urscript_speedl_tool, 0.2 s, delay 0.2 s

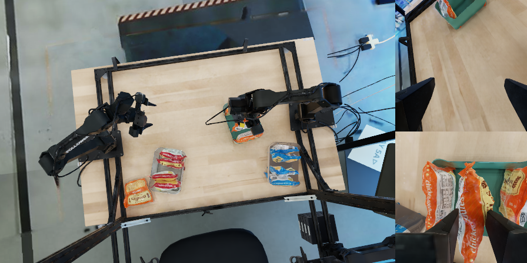R 213 1291 243, -5 99 -16, -35 13 93, 26. L -188 1237 255, 70 70 15, -23 42 -88, 79. Camera 1448, 0 99 15, 100 0 0

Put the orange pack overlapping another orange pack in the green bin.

speedl(in_tool([-0.009, 0.035, 0.084, 0.34, 0.03, 0.05]), a=5) # right
rq_move(255) # right
speedl(in_tool([0.000, 0.000, 0.000, 0.00, 0.00, 0.00]), a=5) # left
rq_move(0) # left
